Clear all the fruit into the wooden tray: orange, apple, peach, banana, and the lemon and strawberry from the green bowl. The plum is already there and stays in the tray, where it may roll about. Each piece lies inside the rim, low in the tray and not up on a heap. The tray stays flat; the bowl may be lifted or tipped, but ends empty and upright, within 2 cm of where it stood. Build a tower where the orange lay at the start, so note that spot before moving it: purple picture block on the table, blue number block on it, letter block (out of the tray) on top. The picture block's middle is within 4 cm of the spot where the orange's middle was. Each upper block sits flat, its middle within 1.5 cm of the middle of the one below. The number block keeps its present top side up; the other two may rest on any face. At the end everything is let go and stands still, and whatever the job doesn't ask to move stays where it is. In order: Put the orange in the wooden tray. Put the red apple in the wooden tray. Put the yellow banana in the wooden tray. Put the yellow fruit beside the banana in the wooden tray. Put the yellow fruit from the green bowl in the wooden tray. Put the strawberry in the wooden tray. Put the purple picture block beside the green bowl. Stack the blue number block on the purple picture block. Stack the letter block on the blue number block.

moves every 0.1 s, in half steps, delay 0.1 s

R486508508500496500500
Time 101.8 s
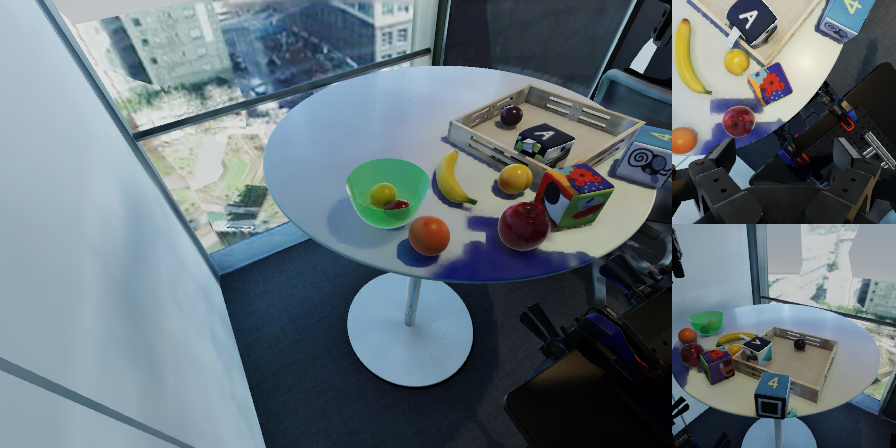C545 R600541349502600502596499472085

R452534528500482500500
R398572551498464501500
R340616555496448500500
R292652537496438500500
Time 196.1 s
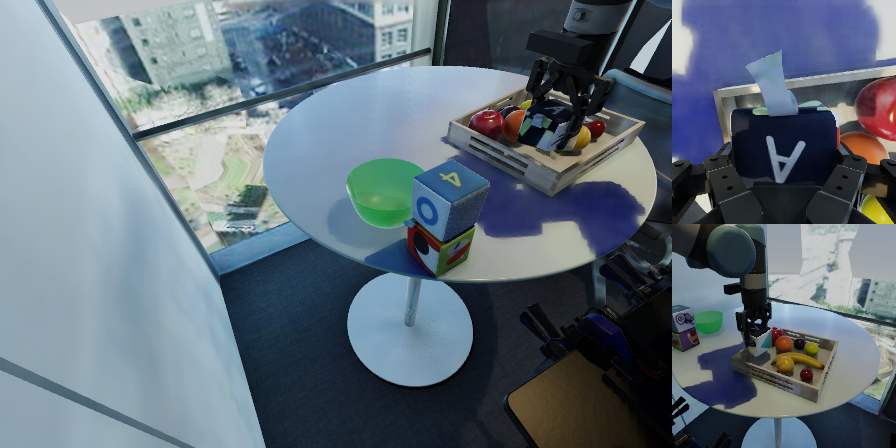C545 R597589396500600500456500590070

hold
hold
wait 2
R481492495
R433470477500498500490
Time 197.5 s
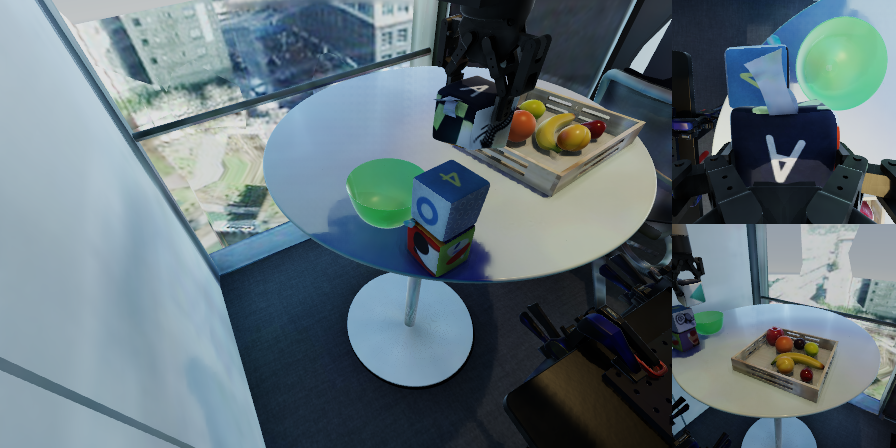C545 R537553348500600500450501587070

R474474448
R492494486
hold
hold
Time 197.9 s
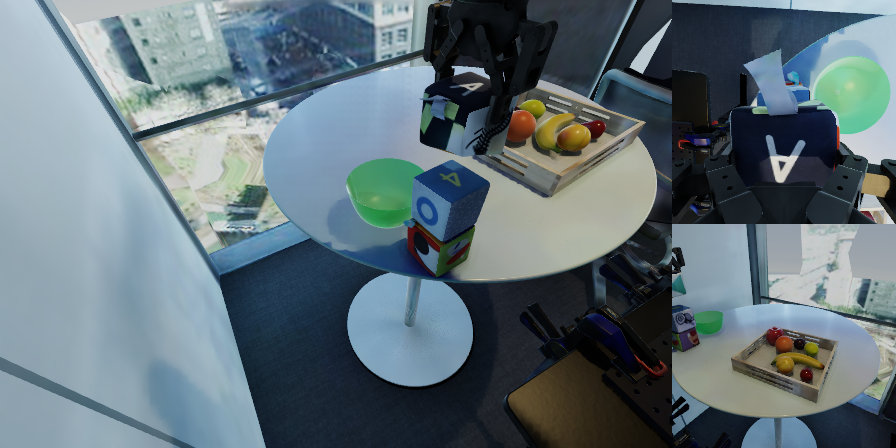C545 R534550342500600500450500586070

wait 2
R498510501
R500520500
R500528500
R500528500
R500528500
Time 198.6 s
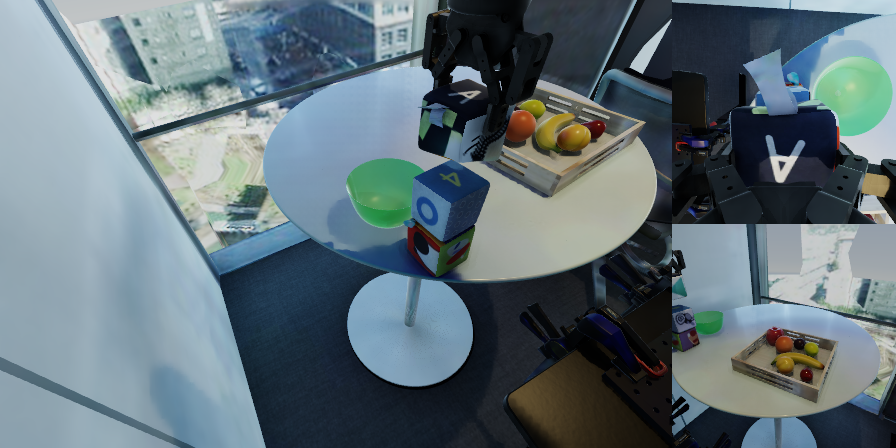C545 R534553342499600500450500586069

R500530500
R502532499
R500532500
R502530499
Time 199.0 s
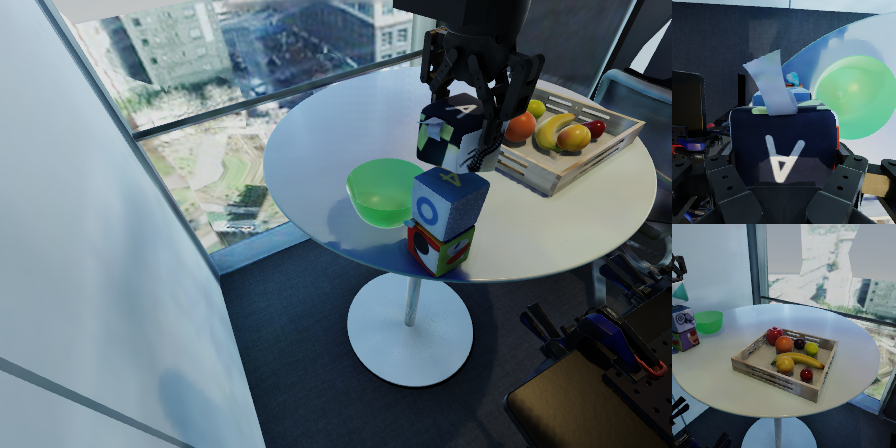C545 R534558342499600500450499586069

R500526500
R502522499
R502516499
R502512499499498498516
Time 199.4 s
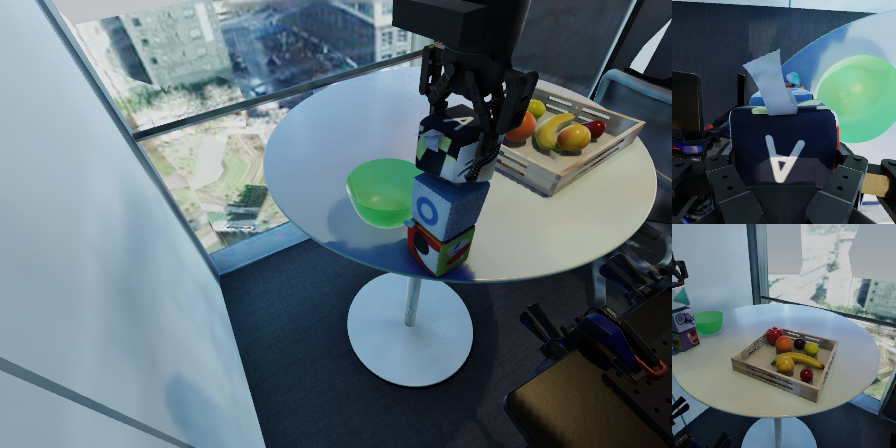C545 R534561342499600500450499586069

R502508499499498498516
R500506500499500498516
R500502500500500500510
R502496499
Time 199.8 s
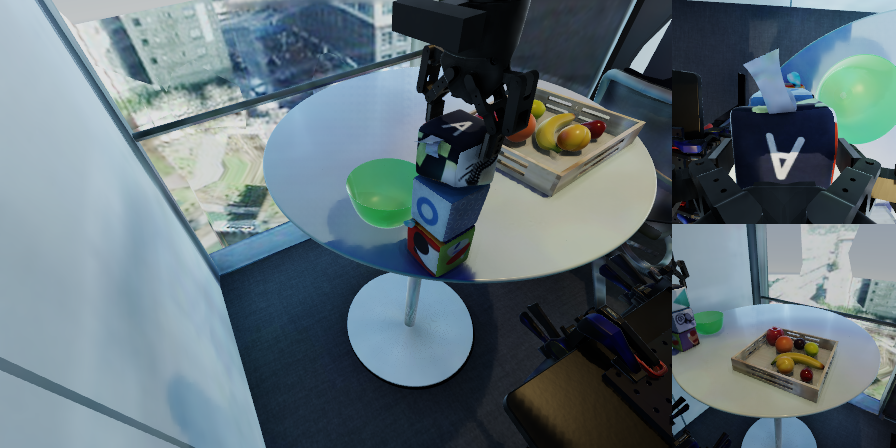C545 R534562342500600500449500586085

R502488499
R502464499
R500444500
R500416500
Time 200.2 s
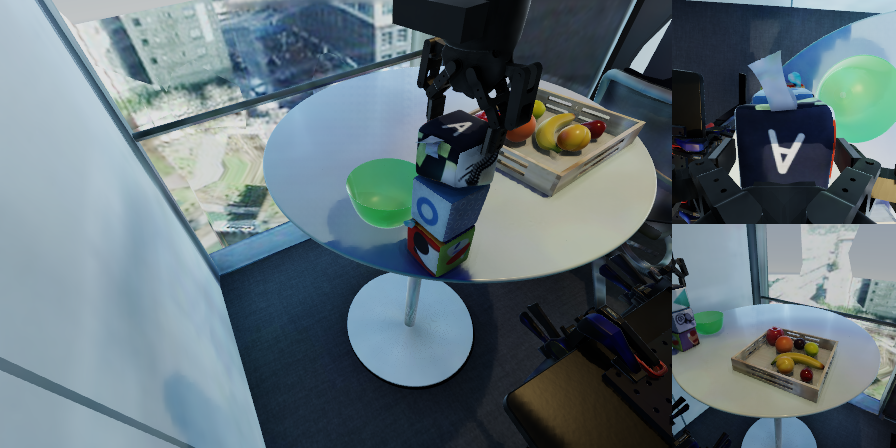C545 R534557342500600500449500586085

R502404499
R514396492
R525398483
R521434488
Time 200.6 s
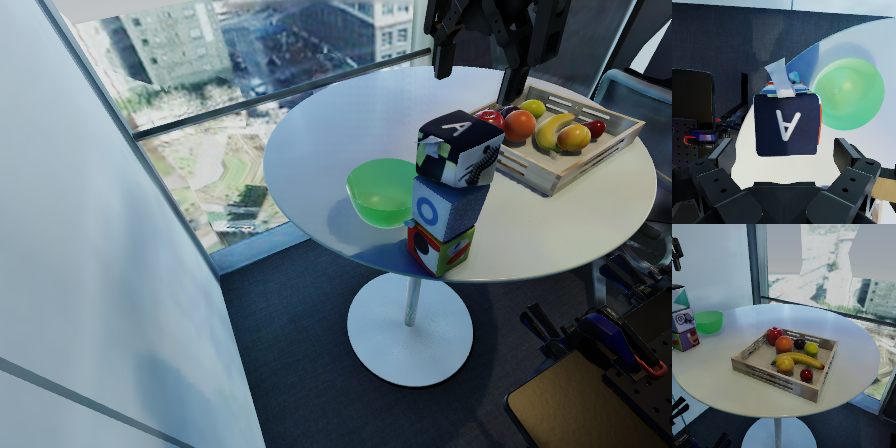C545 R536539340500600500449500586085

R509470495
hold
hold
hold
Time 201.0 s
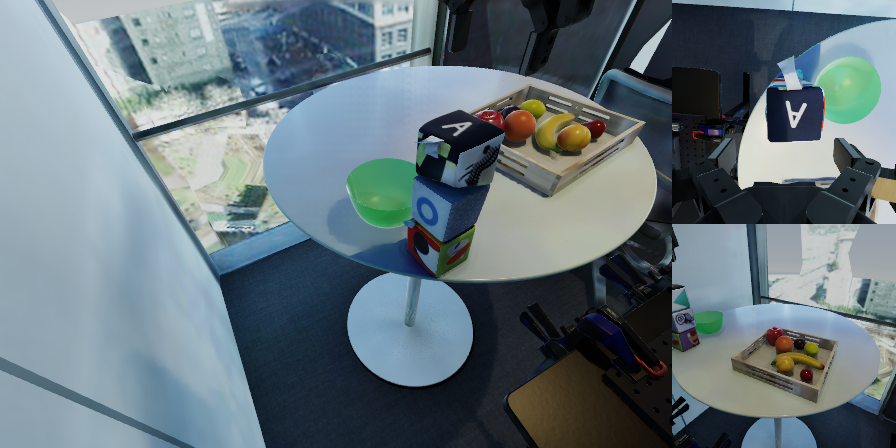C545 R537536340500600500449500586085

hold
hold
hold
hold
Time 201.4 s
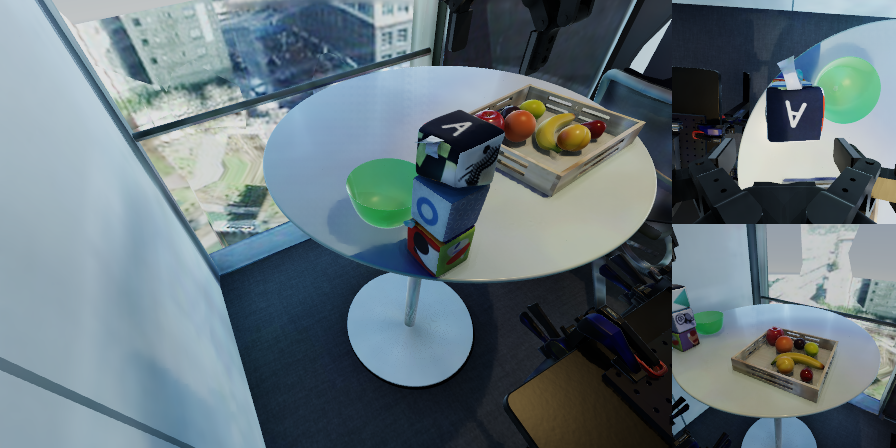C545 R537536340500600500449500586085

hold
hold
hold
hold
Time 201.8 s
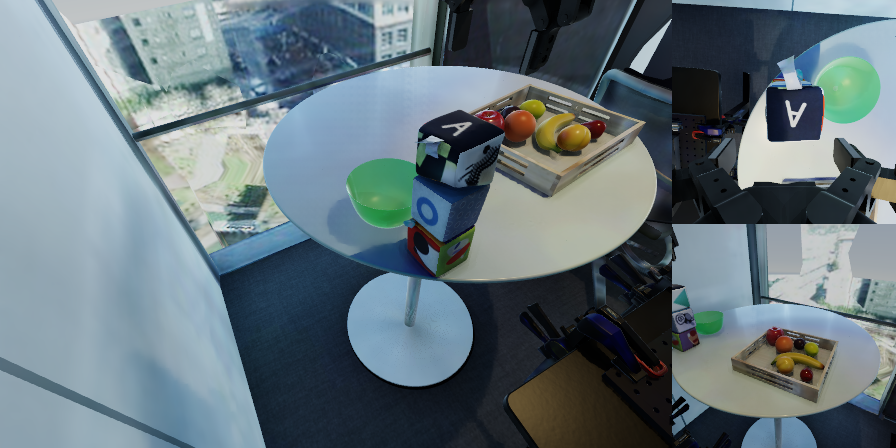C545 R537536340500600500449500586085

hold
hold
hold
hold
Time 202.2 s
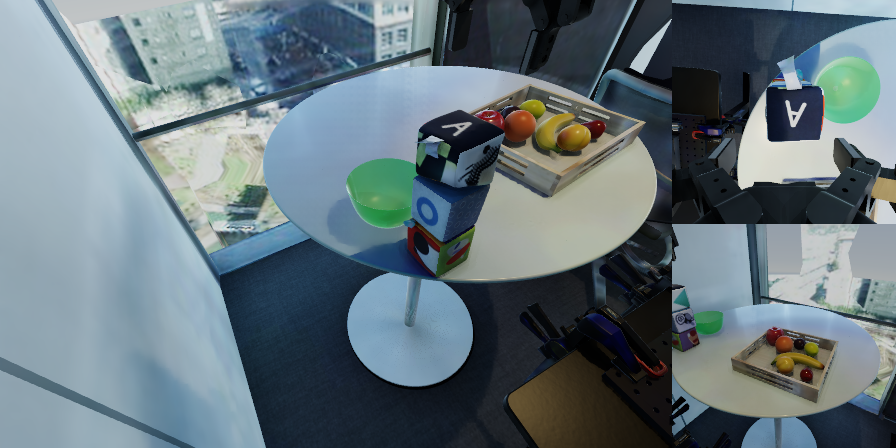C545 R537536340500600500449500586085

done
